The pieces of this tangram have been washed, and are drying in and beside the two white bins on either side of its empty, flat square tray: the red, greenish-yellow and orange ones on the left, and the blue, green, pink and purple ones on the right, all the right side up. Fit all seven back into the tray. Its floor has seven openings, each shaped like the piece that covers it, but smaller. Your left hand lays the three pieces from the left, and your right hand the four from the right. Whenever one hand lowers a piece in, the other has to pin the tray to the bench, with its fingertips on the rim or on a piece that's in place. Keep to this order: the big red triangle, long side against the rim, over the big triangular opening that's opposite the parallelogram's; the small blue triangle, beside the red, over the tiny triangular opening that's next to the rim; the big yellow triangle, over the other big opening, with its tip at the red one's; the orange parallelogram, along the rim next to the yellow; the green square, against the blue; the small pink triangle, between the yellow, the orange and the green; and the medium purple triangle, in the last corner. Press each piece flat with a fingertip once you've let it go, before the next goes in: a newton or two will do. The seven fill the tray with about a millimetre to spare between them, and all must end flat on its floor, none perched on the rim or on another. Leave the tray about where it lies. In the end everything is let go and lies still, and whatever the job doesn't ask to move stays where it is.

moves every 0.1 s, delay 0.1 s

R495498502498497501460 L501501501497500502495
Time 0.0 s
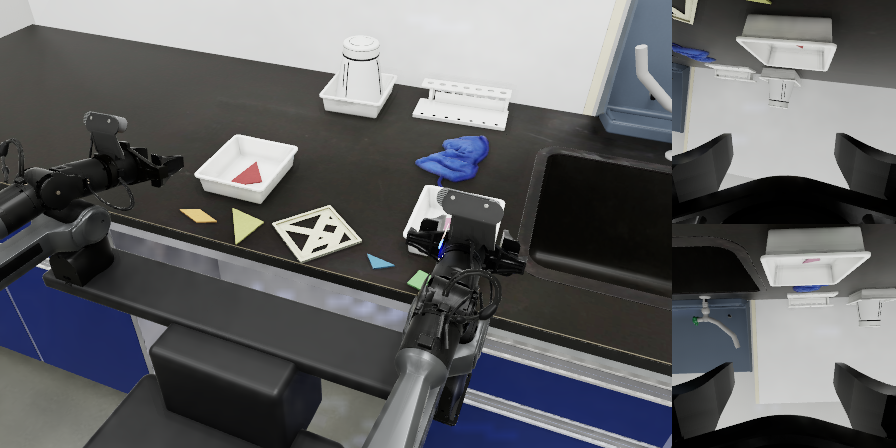C538 R553633420535524590407497537086 L423636476554525580416513552086

R491496503496494501460 L501503502494500504495
R483492506493489502460 L503504504489500507500
R477487507491485503460 L504502506486501508500
R473483508488483503461 L507500509484501509500
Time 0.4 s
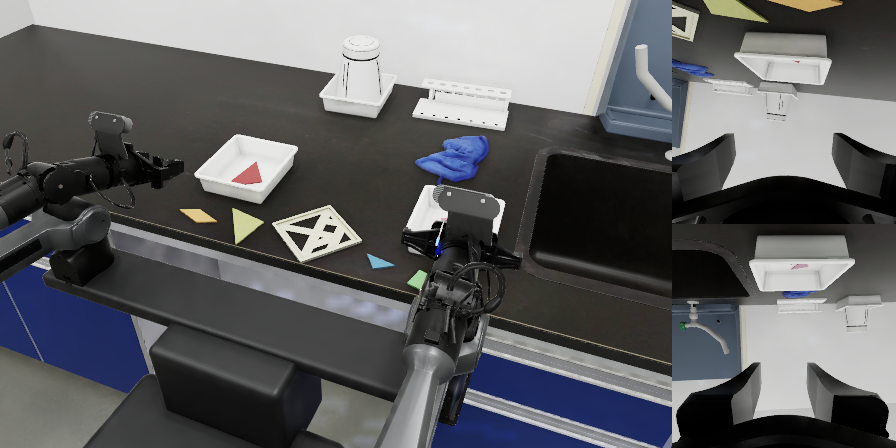C538 R549632421527529592404497529031 L423639476552535578415512551081

R471483509487482502478 L508502511482501510500
R470483509486481501500 L509504513481501511500
R469483510486480500500 L510505514481501511500
R467483510486480500500 L511507516481501512500
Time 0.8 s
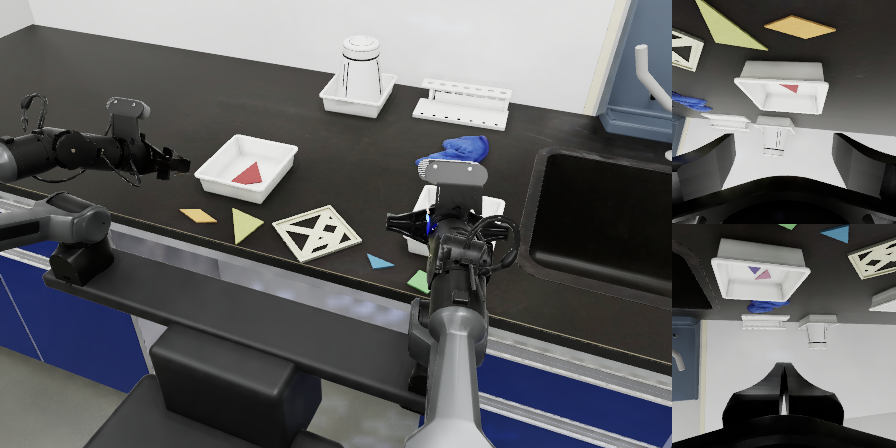C538 R540627424507542590400498509000 L425641479547557568414512549081

R466483510485480500500 L512508517481501512500
R465483509485480499500 L514510518481502512500
R464483509485480498500 L515512519481502512500
R463484509486481497500 L516514521480502512500
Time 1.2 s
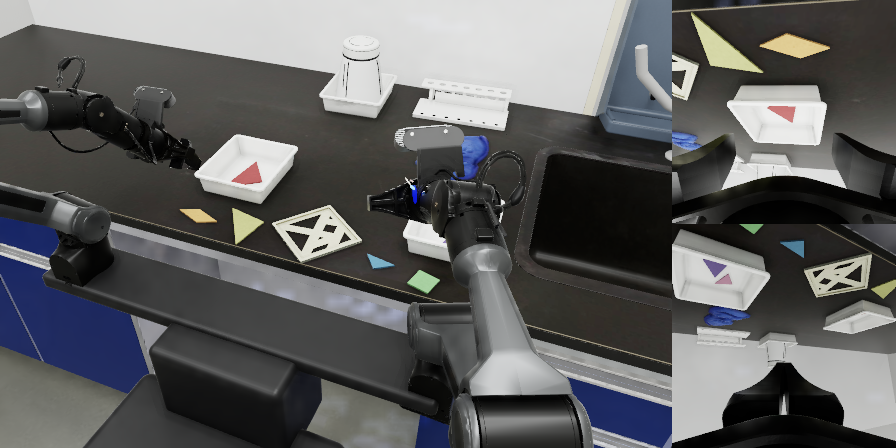C538 R528621427487555582401499485000 L428644485538576553413510548081

R465484509487483495500 L517515523480503512500
R472487508489487495500 L519516525480503513500
R479489507491491495500 L519517526481503513500
R488494504494495497500 L513511516486502509500
